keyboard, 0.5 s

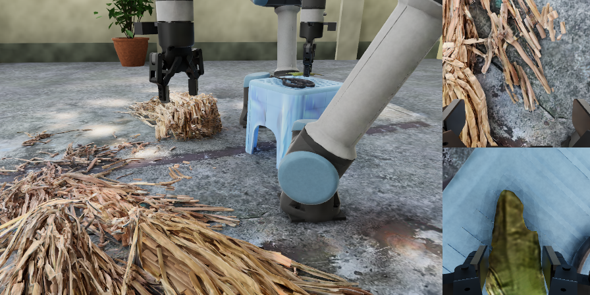R 295 158 1175, 0 100 1, -33 1 -94, 43. L -93 156 745, 1 100 0, 59 -1 81, 85. Camera 455, 0 35 94, 100 0 0

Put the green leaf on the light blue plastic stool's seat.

R> f5 w1 z14
